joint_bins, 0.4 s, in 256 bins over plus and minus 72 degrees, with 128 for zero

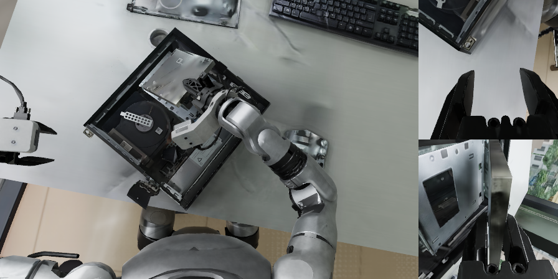R joints -45 -30 38 -5 -42 3 49, 361 9 146, 59 57 -57, 35 45 82, 14. L joints -81 92 -97 32 -50 -26 -91, 231 277 156, -1 -53 -85, -100 3 0, 49. Camera 144 4 709, 18 -6 -98, -1 -100 6

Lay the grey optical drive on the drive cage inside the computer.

119 128 130 130 132 131 151 102 128 128 128 128 128 128 128 149
